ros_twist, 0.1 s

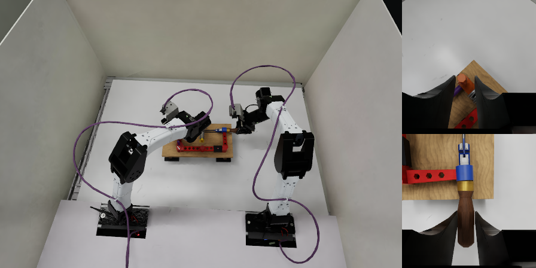R 394 -169 99, -2 71 -70, 100 2 -1, 26. L 381 149 136, 61 67 -41, 73 -68 -2, 29. Camera -108 -23 984, 47 2 -88, 5 -100 0

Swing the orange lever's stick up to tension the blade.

right_twist: {linear: {x: 0.000, y: 0.000, z: 0.000}, angular: {x: 0.00, y: 0.00, z: 0.00}}
right_gripper: {position: 0.014}
left_twist: {linear: {x: 0.000, y: 0.001, z: 0.004}, angular: {x: 0.00, y: 0.00, z: 0.00}}
left_gripper: {position: 0.030}
